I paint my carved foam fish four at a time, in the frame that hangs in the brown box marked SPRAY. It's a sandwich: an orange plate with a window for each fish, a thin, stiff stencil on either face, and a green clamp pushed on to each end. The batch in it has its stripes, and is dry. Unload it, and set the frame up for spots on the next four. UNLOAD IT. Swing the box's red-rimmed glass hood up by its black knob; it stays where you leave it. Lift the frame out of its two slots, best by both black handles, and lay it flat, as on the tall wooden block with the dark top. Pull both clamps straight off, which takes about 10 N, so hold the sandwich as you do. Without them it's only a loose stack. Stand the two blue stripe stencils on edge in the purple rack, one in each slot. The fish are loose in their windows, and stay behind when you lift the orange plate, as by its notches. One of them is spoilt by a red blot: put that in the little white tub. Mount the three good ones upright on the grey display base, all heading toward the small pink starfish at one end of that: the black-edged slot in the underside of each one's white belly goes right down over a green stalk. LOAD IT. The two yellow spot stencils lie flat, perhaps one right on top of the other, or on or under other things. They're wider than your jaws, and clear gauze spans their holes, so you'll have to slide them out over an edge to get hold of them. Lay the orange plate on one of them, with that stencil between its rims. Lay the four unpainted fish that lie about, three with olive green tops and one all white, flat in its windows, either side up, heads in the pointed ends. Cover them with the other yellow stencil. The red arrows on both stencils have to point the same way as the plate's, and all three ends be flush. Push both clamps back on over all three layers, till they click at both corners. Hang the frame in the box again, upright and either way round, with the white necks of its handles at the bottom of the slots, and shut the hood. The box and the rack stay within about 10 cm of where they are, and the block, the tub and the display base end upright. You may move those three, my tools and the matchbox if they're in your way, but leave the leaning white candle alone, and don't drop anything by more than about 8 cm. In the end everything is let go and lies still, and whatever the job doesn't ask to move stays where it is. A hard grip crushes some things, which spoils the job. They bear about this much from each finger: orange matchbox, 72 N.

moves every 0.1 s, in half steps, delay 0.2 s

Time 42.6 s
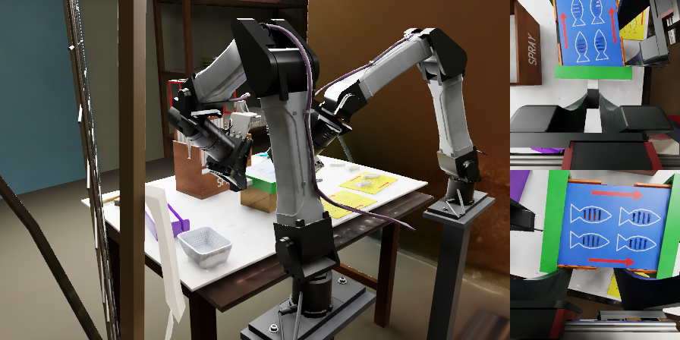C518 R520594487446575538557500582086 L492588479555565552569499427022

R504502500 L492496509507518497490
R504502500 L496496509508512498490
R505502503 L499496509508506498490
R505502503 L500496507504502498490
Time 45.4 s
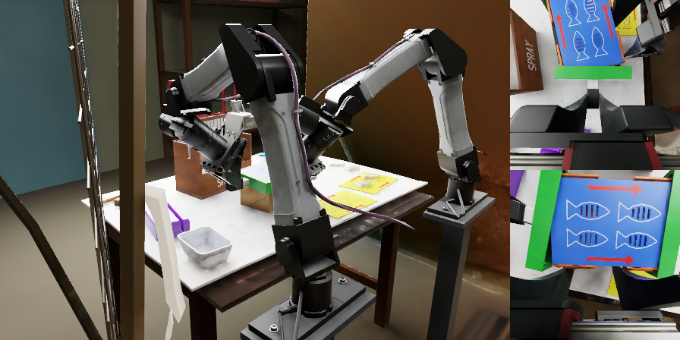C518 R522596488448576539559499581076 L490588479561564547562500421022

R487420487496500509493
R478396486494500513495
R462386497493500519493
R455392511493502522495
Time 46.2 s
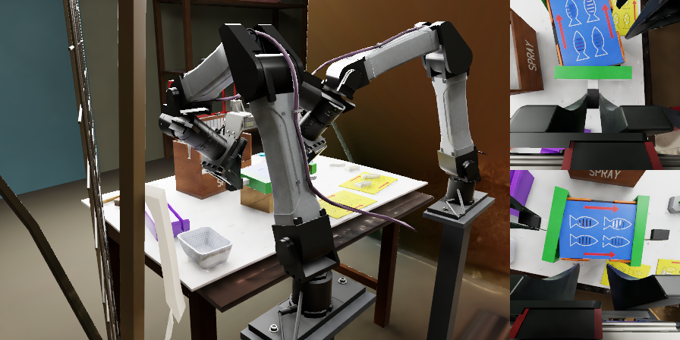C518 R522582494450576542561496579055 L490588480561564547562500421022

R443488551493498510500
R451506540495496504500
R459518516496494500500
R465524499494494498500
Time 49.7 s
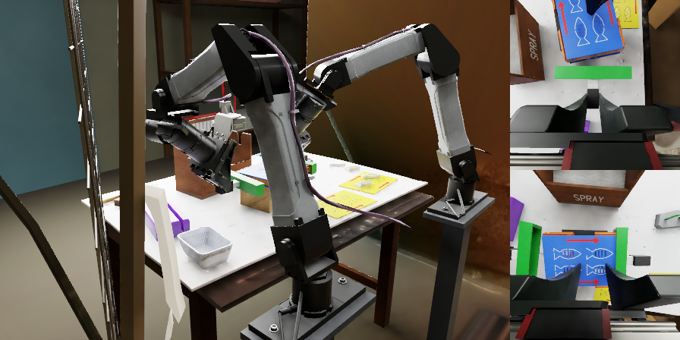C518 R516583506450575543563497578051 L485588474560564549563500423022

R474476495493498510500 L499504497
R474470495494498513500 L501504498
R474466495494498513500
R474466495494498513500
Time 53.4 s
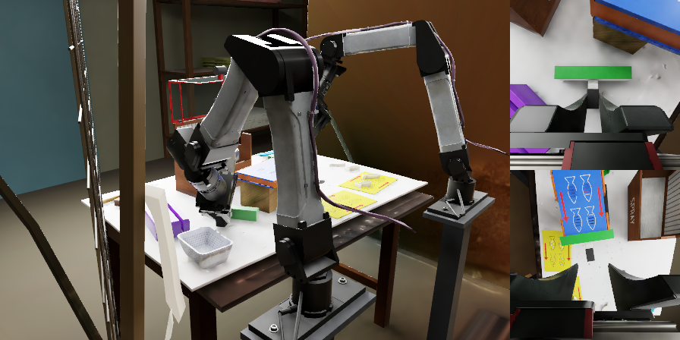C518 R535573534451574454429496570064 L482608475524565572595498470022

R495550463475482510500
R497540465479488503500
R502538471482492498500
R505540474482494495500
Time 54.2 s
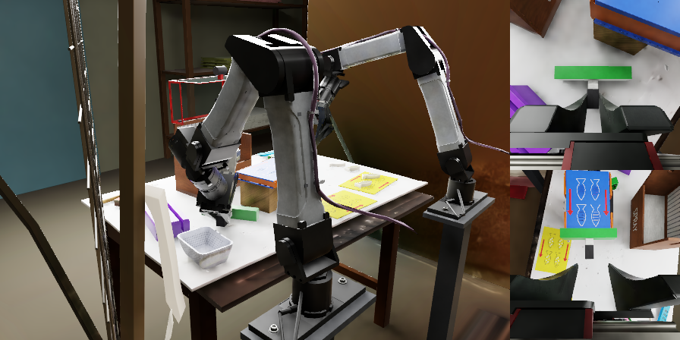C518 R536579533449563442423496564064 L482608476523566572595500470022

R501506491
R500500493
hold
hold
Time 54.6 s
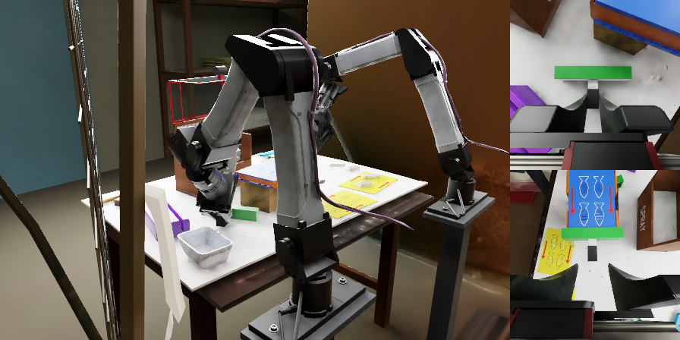C518 R536581532450562439422499563064 L482608476523566572595500470022

hold
hold
hold
L500500500500498500525
L500500500500498500525
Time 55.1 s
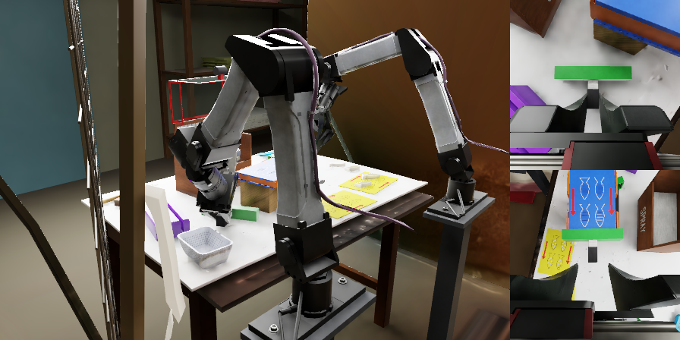C518 R536581531450561439422499563064 L482608476523566572595500470022

L500498500500500500519
L501494503
L501494506
L501494506
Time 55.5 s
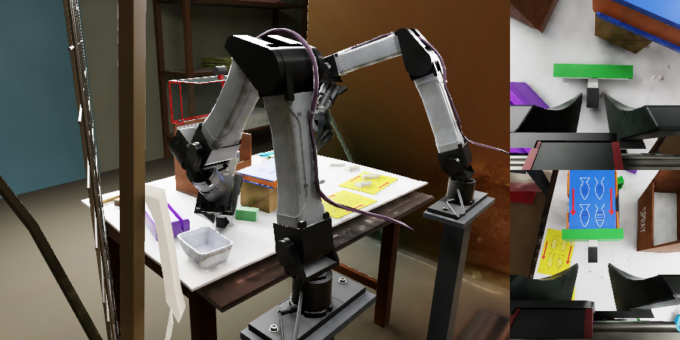C518 R536581531450561439422499563064 L482609475522567571596499472046

L501494506
L501494506
L501494506
L500494504
L500494504
R500502500 L500488504503502502500
R499504497 L497484505505502503500
R498506496 L495474508508500505500
R499508494 L493464510509500508500
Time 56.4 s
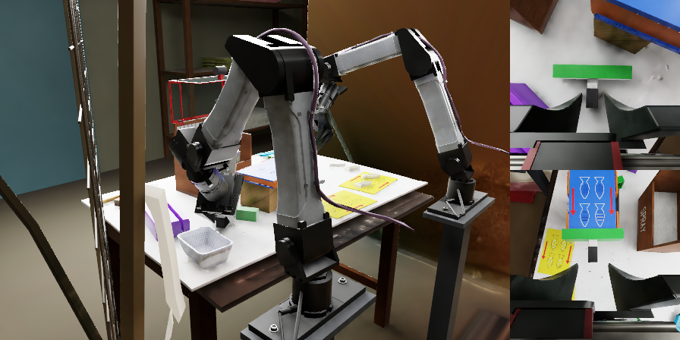C518 R536581531450562439422499563064 L482609475522567571596499471046

R499508494 L491448511514500511500
R498508496 L489434514517500514500
R499510494 L494418525511500509500
R497510493 L501406536502498504500
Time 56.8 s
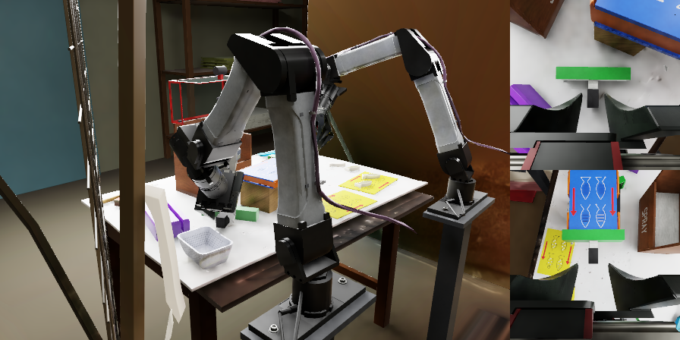C518 R536582530451562439422499562064 L482606476521565573596502471046

R498512492 L512372548497496501500
R495510492 L517344551496490500500
R497510493 L542338546485476497505
R497508493 L563346538476464496505
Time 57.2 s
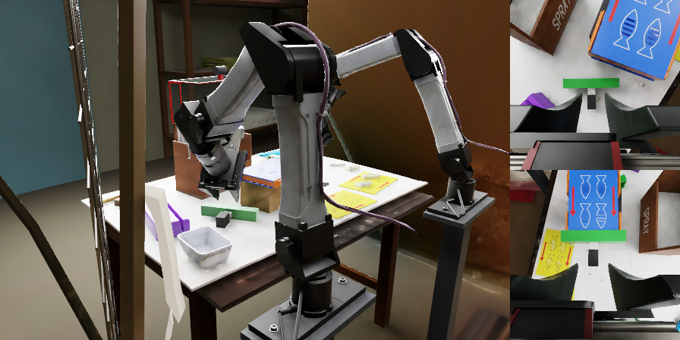C518 R535584529451562439422499562064 L486590482526568569595497468046

R498510492 L587390528464442496500
R495510492 L593426522458420499500
R497508491 L595464516462400504500
R495508492 L588488519470388514500
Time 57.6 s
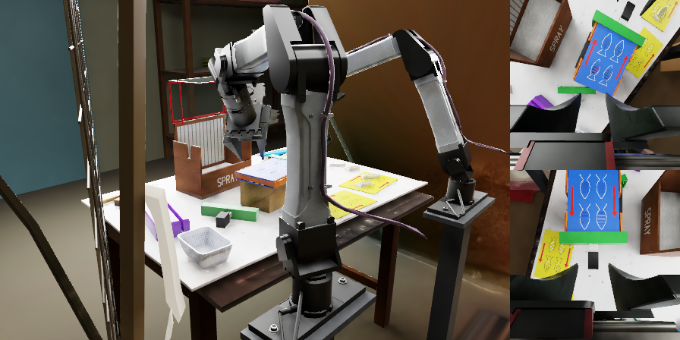C518 R534585528451562439422499562064 L505570487520579558598489481051

R495508492 L580514520485378519505
R495508492 L575524524503374525505
R497510493498502499494 L552554526520380527500
R499508494498502499494 L533582531534390529500
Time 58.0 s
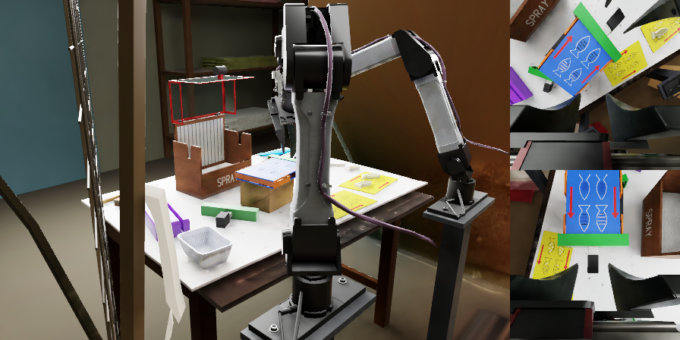C518 R533586527451562439422499562064 L529572490492588547597496524055

R499508494498502499492 L498604522531410525500
R499508494 L473620504522428521500
R499508494499502497493 L453592503515450517500
R498506496498502499495 L448562507510466514500
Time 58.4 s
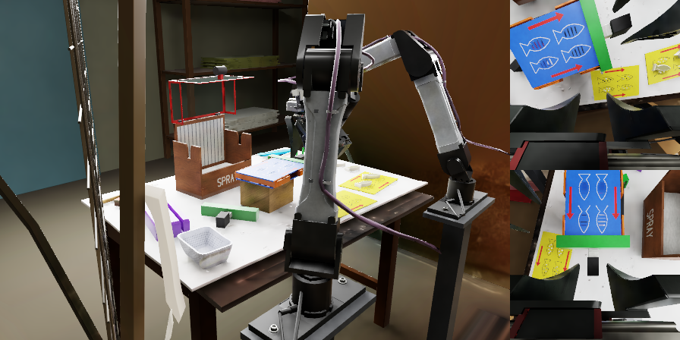C518 R532587526451562439422499562056 L539585494468581549582498557055

R499506497 L456530505507480512500
R501506498 L462514499504486512500
R501504498 L464510493502486511500
L466508494502488511500
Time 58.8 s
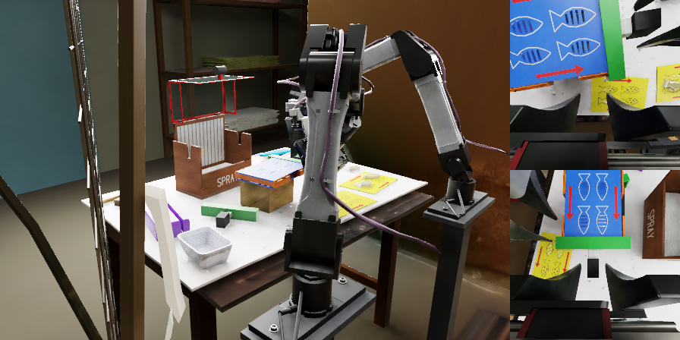C518 R532588526451562439422500562051 L537594496460578549575497566055

L466508494501488510500
L466506494501488510500
L472504496501490510500
L481504497500494507500
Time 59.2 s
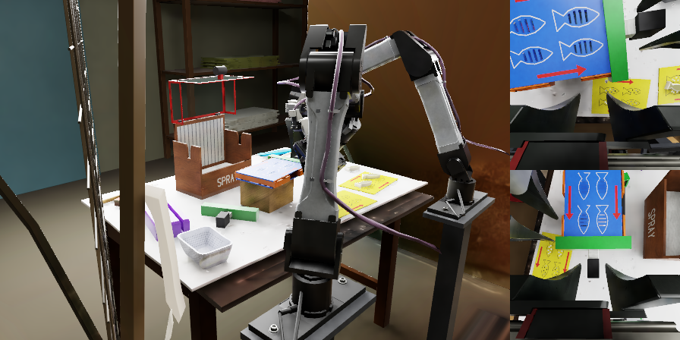C518 R532588526451562439422500563051 L535595495458577548573497568055

L489502498
L494502498
hold
hold
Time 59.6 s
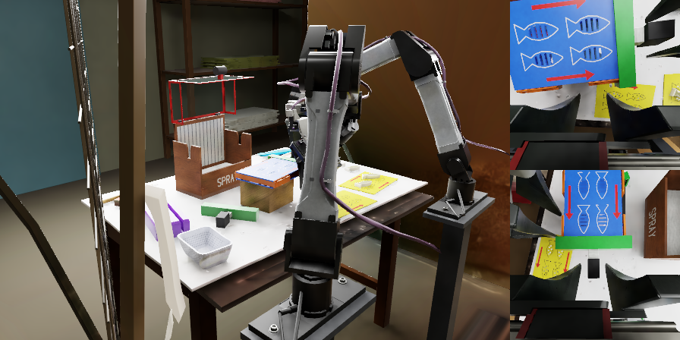C518 R532588526451562439422500563051 L533595495454575547571500570055

hold
hold
R500498500500498500460 L499500502
R500498500500498500460 L495500504
R498498499500500500477 L488500507
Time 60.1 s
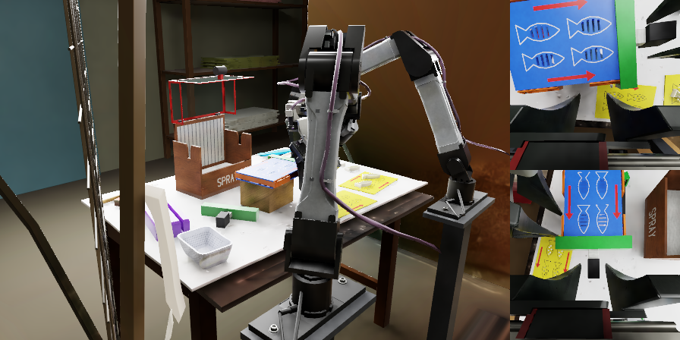C518 R532588526451562439422500563033 L532595495454575547571500570055

R497498501502500501488 L486500510498500499500
R500498500500500500488 L492500509
R500498500500500500488 L495498511
L497492515
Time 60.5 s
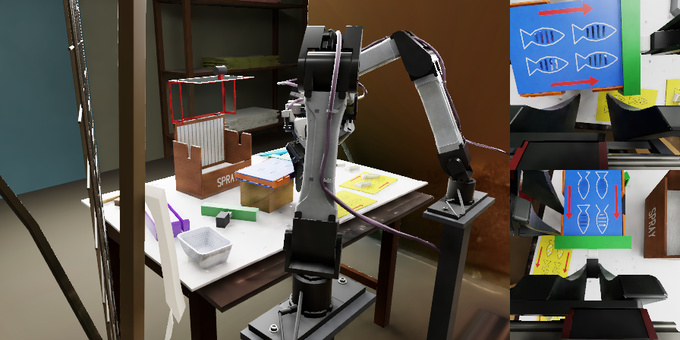C518 R532588526451562439422500563022 L529596496452575546569501572055

L498488518
L500488519502504497500
L502486523505504496500
L505484522505504496500
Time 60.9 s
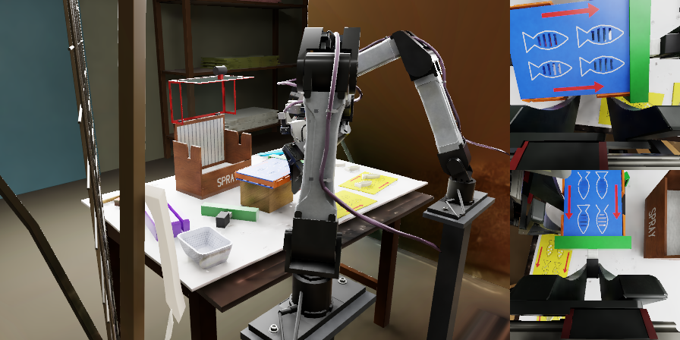C518 R532588526451562439422500563022 L527597495451575544569503572055

L506484520505504496500
L507484519505504496500
L507484519505504496500
L507484519505504496500
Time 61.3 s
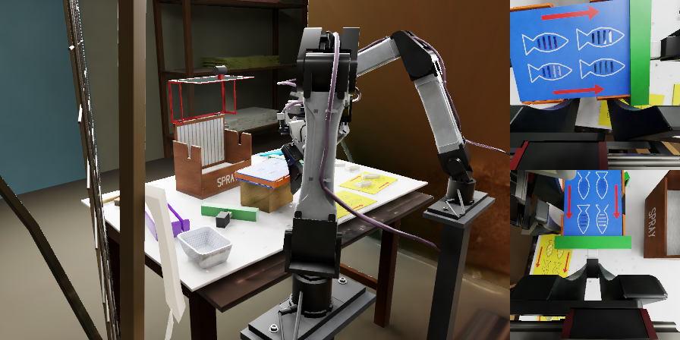C518 R532588526451562439422500563022 L527597496451575544569502572055

L507484519505504496500
L506484516505504496500
L504486512
L502490508
L500490507
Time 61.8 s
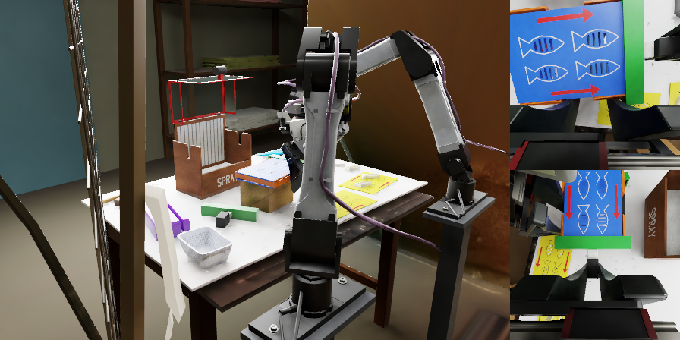C518 R532588526451562439422500563022 L528597497454576546571501571055

L500492504
L498494503
L496496502
L497496501
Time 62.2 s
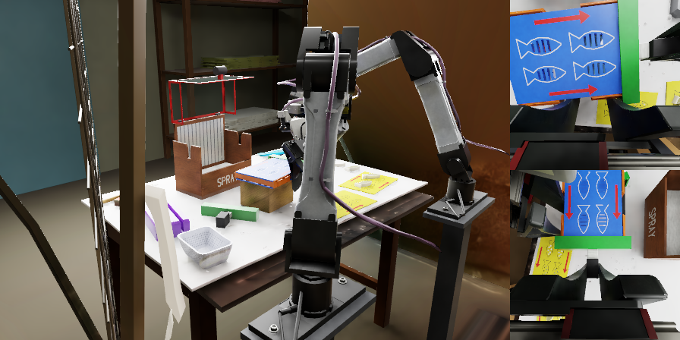C518 R532588526451562439422500563022 L528596498454576546571500570055

L497496501
L497496501
L497496501
L497496501
L497496501
L497496501
L497496501
L497496501
L497496501
L497496501
L497496501
L497496501
L497496501
L497496501500500500532
L497498501500500500532
L503498502500500500519
R499500487 L508500503502500497505
R499500487 L509500504502500497505
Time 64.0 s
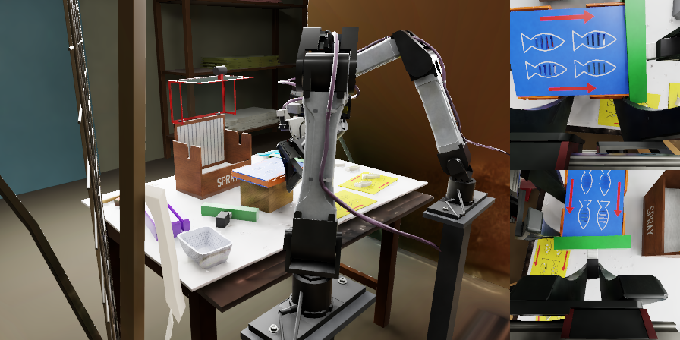C518 R532588527450563440422499563022 L527596498453575546571502570082

R499500487 L508500503502500497505
R499500487 L508500503502500497505
R499500487 L508500503502500497505
R498500492496494500490 L508500503502500497505
R498498496496492500490 L508500503502500497505
R494498501496486502490 L508500503
R494500501495482504490 L507500500
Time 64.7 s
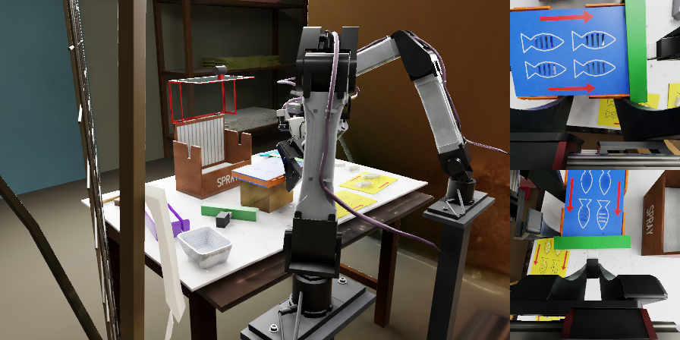C518 R532588528452564440422499562022 L527595498453575546571501571085

R495500504497480505490 L506502499
R497502508496480507490 L507502497
R498502511497482508490 L505504496
R496502509497482508490 L505504496
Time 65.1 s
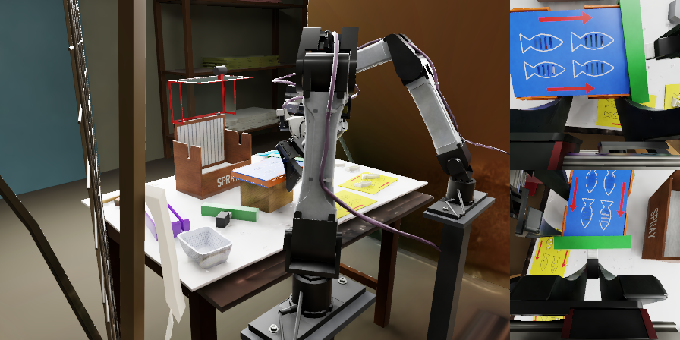C518 R532588529459564436416501555022 L527595499453575547570499571087

R497502505497488508490 L505504496
R499502502497492508490 L503504495
R498502499497496505490 L503504495
R498502499495496504490 L503504495
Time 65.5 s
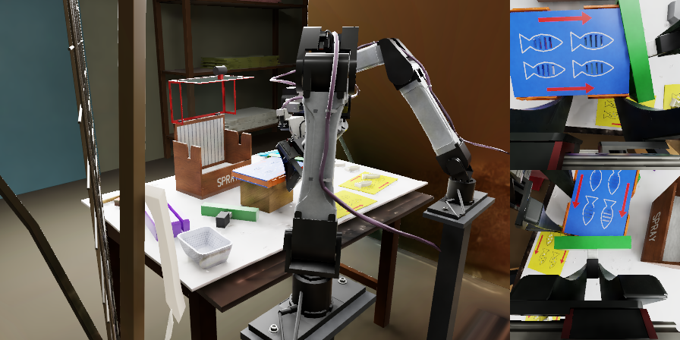C518 R531588530462564433413500549022 L527595499453575547570499571087

R500502500495498504490 L503504495
R500502500495498504490 L503504495
L502504497
L502504497
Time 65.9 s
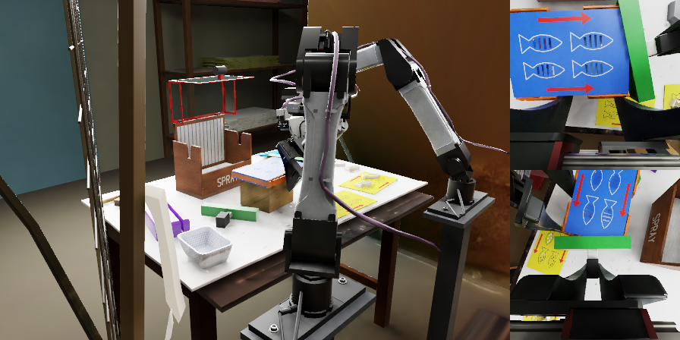C518 R531588530462564433413499548022 L527595499453575547570499571087

L502502497
L502502497
L502502497
hold
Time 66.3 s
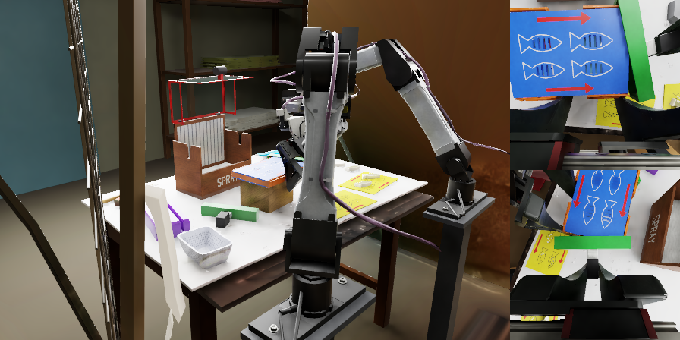C518 R531588530462562432412499548022 L528595499453575547570499571087

hold
hold
L505502492497500501484
L513502487499500502484
L513482491500500500486
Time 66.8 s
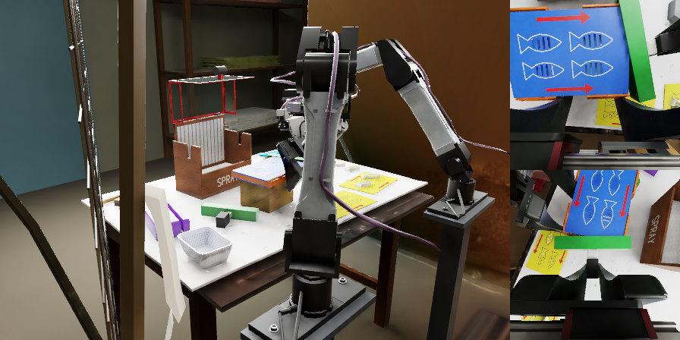C518 R531588530462562432412499548022 L528595498453575547570500571084

L512464493502500501495
L506434502504500500493
L507408514510500499495
L493404522513500499493
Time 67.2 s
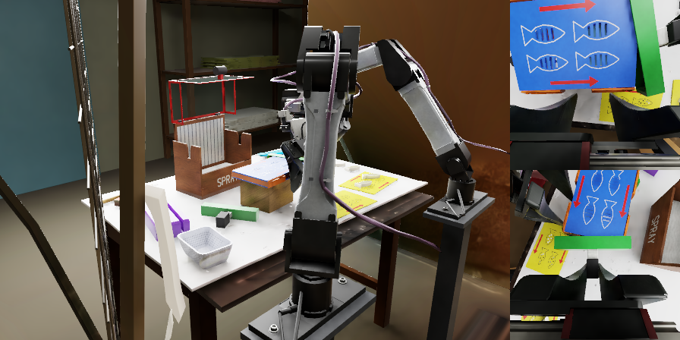C518 R531588530462562432412499548022 L528595495453577543570504571066

L479412522513498499500
L450446522510496499493
L424472525507496500495
L412488526506496502494
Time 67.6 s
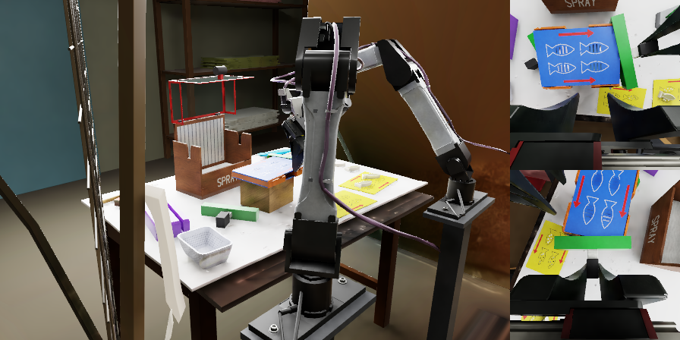C518 R531588530462562432412499548022 L527581497453575546570499572057

L414494526
L431508518
L444520514494504501500
L468532505492504502500
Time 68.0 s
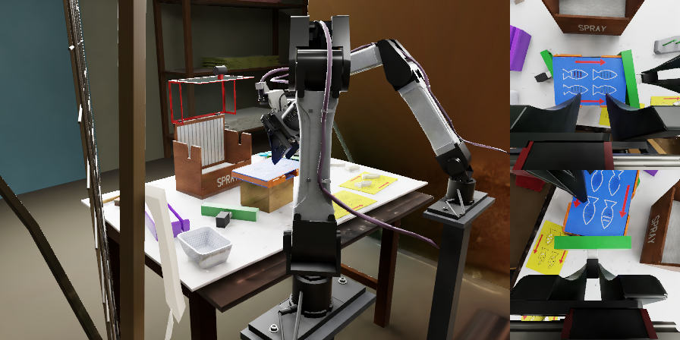C518 R531588530462562432412499548022 L514579502451573547566496575052

L484542502487504501500
L496548500486504500500
L498552496486504500500
L500558493482504498500
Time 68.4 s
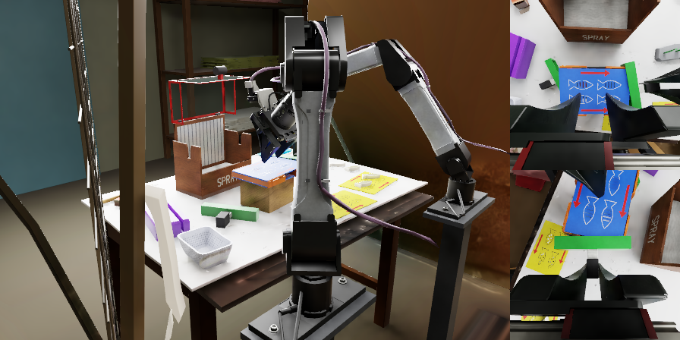C518 R531588530462562432412499548022 L509579503451573548567496574052

L501566487481504497500
R497500501 L501568484481504497500
R495500504500502500490 L499566483481504497500
R490500508 L499554487484502499500
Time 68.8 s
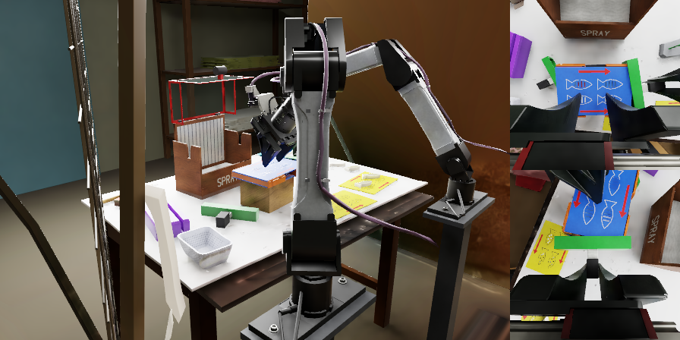C518 R531588530462562431412499548022 L510583502453576545568498574052

R484498511502506501490 L497546491486502500500
R485498512 L497546491486502500500
R488496511 L497546491486502500500
R491496511 L497546491486502500500
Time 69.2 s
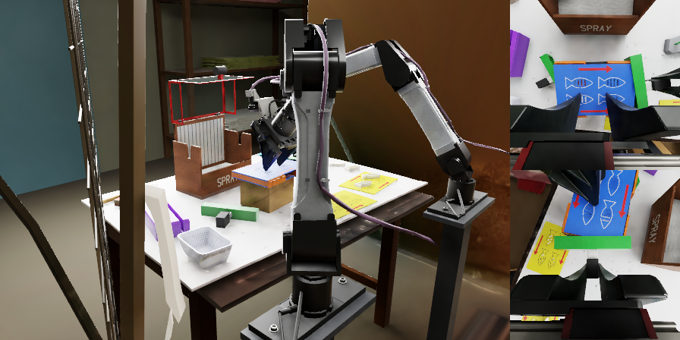C518 R531588530461561431413501549022 L510584502454576545568498573051

R491496511 L497546491486502500500
R495496516 L497546491487502499500
R499496521 L497546491487502499500
R504498527 L497546491487502499500
R512498534 L497544491487500499500
R519498541506502502490 L497544491487500499500
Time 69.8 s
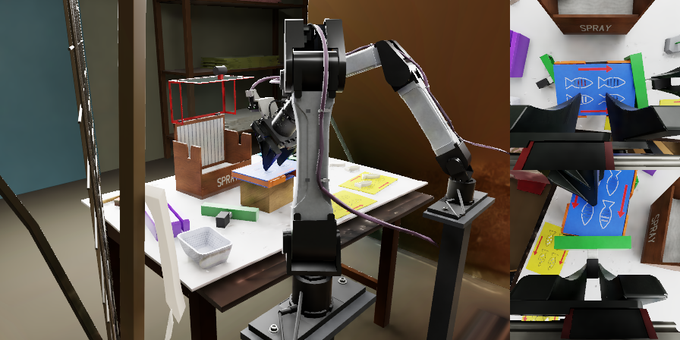C518 R531588530461561431413501549022 L510584502454576545569499573051

R525496547507502500490 L497544491488500500500
R523498546509500501490 L497544491487500499500
R517500537509498504490 L497544491487500499500
R511506524511496502490 L497544491488500500500
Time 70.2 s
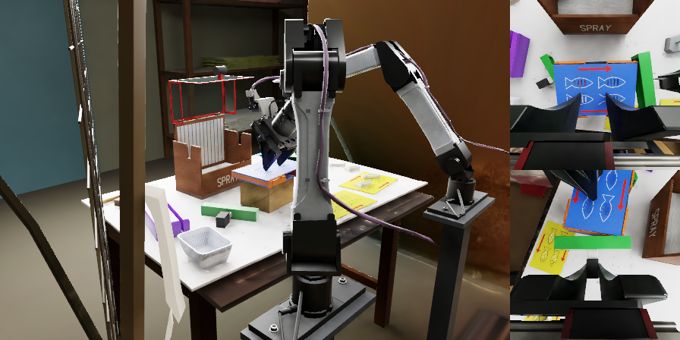C518 R534587534460559430414502552022 L510584502454577545569499573051

R510508518510496499490 L497544491488500500500
R507510514509496497490 L494536494490498501500
R507510514509498497490 L493526496493498500500
R507510514509498497490 L490512501498498503500
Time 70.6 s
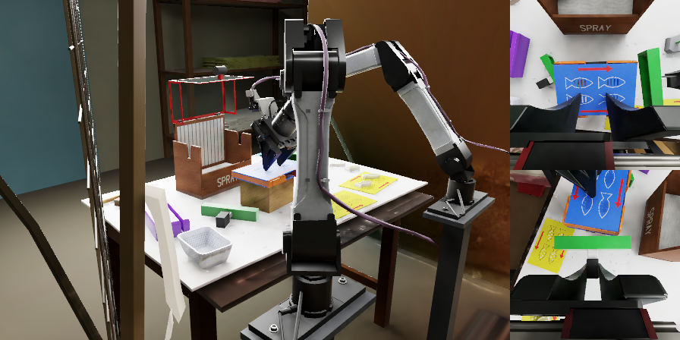C518 R534587535459559430414500551022 L510584502454577545569499573051

R507510514509498497490 L487502506500496504500
R507510514509498497490 L486496507504496505500
R507508512508498498490 L485494509504496505500
R505506510 L486488507504496505500
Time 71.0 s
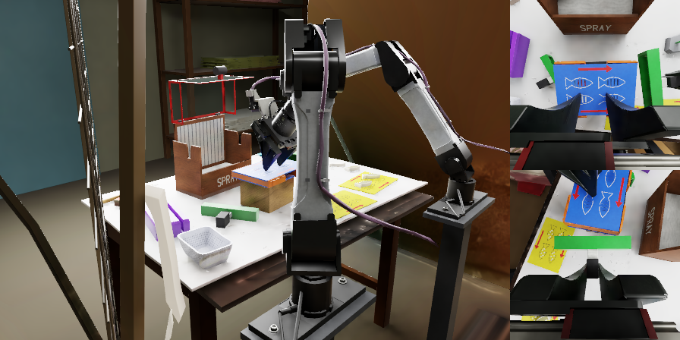C518 R535587536459560431414500551022 L510584502454577545569499573051

R503502507 L487482506507496504500
L486478507507496504500
L487474506508496505500
L486466507511496505500
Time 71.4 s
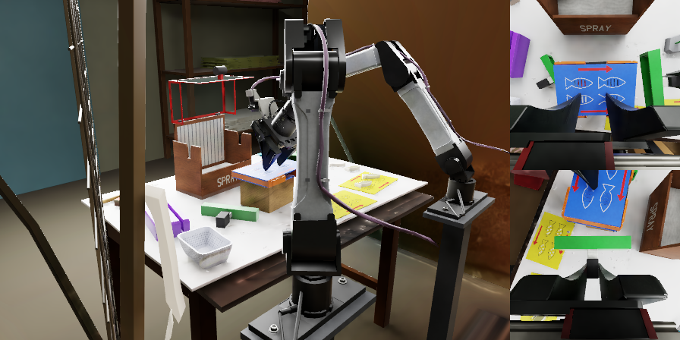C518 R535588537460562432413499550022 L510584502454576545569499573051

L487462506511496505500
L487462506511496505500
L486462507511496505500
L486462507511496505500
L486462507511496505500
L486462507511496505500
L487462506511496505500
L488462507511496505500
L493466507511498502500
L496476507509498501500
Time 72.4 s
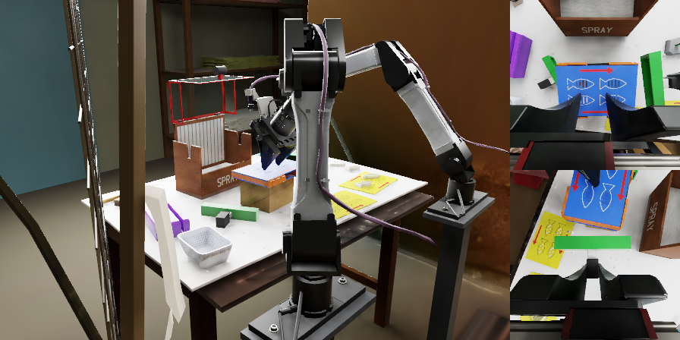C518 R535588537460562433413499550022 L509582502452575545568499574051

L498488506
L501496503
hold
hold
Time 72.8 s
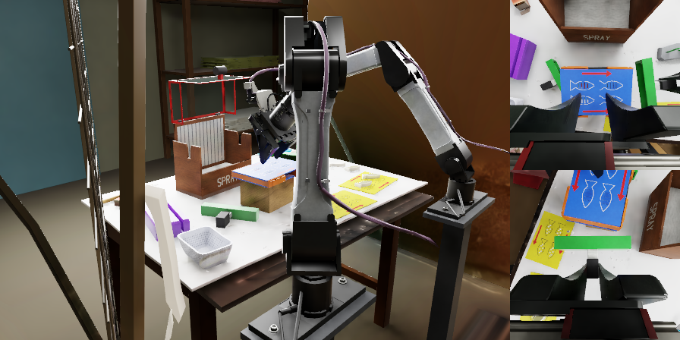C518 R535588537460562433413499550022 L508579502451573548567497574051

hold
R500514504499508497490 L519488503500508500494
R501528513500516496490 L537478505498514499494
R512556518500534488490 L565460506497532505491
R527572520498550482490 L590452504495546511494
R537550517497570479490 L594462513497562531491
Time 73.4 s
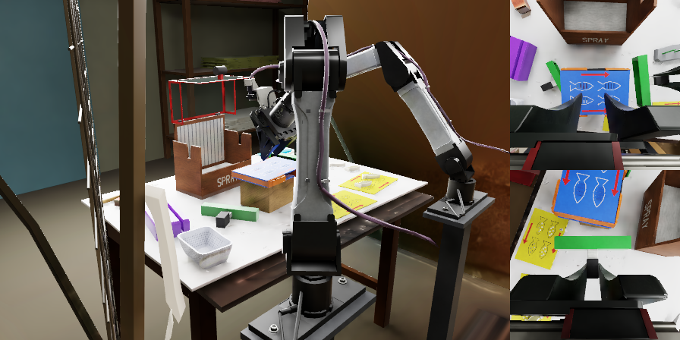C518 R533594541454563437417493555022 L510575504452572550570496572043

R539522513494584480490 L580476520497570548494
R535498501488582482490 L556496520496570569491
R532492492480578483490 L538522503488564585494
R528516487480556483490 L525528490485556597491
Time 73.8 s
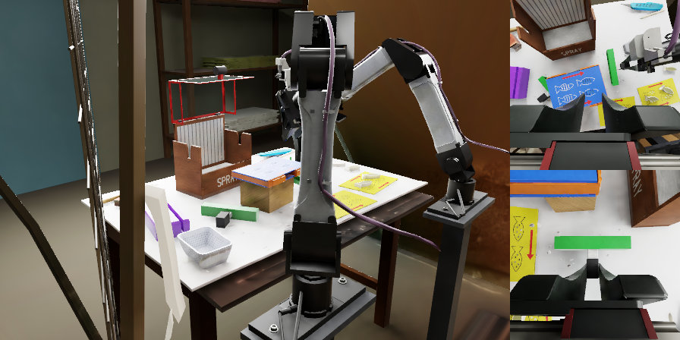C518 R534601546435565460440489579022 L524565511460557572589504546033

R524536485482536484490 L519524481485548605494
R520540487488520485490 L513514465483538611491
R518536488493512488490 L510510452483530615494
R515534488497508491490 L505518434478520619491
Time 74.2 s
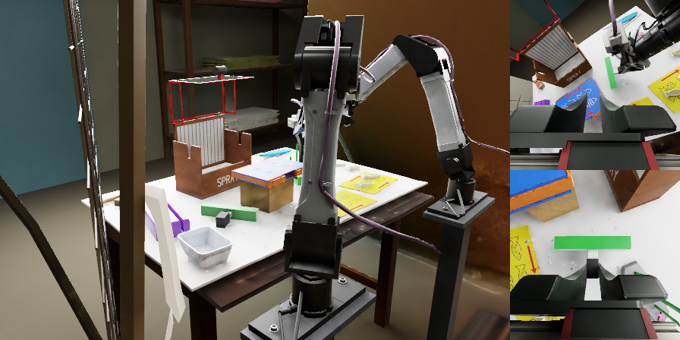C518 R536603546430565470458497591022 L530564514459533585587542526022

R516536486497506491490 L503528421471512622494
R516534486497504491490 L498560411461504623500
R516530486497504491490 L495588409455498625500
R516526486497502491490 L492634431446496610500
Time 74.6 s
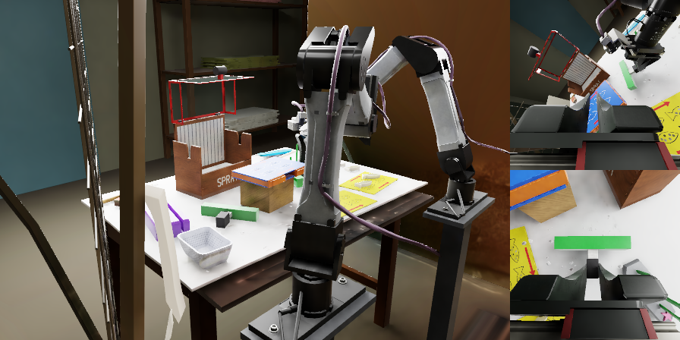C518 R536605546429565471460497592022 L532561505455505589557578524013

R513524487497502491490 L494672451433498597500
R513524487497502491490 L496650466441500574500
R513522487498502492490 L498612473456504553500
R513518487497502493490 L498572482471504534500
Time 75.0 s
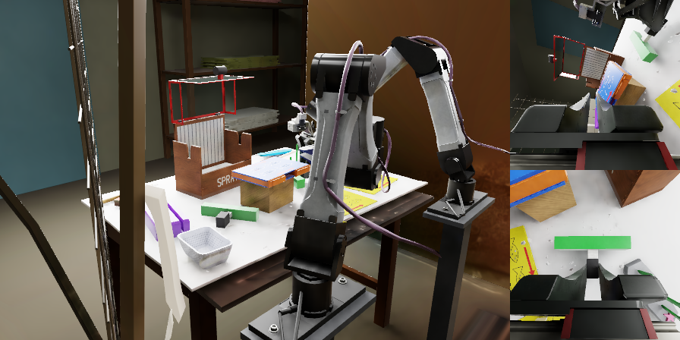C518 R536605546429565471460497592022 L530575498451500587521597512013

R507512490 L496552488476504523500
R500504496 L492542490481502514500
L491540492486502510500
L490540493486502507500
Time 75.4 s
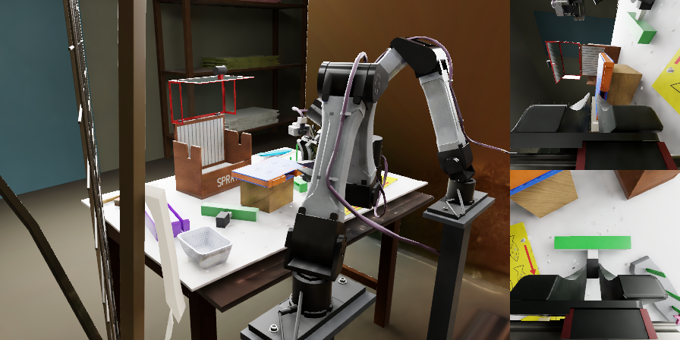C518 R538608545431567471461500592022 L529582496450501586506600503013

L487542494486500507500
L490542493486502507500
L495542492486502507500
L497542493486504507500
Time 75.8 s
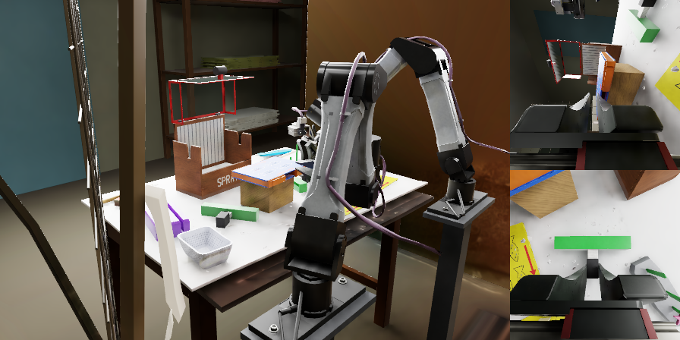C518 R537608545431567471461500592022 L528581496449500586506600503013

L497542493486504507500
L498542492486504507500
L498536492487504506500
L500522496492502505500
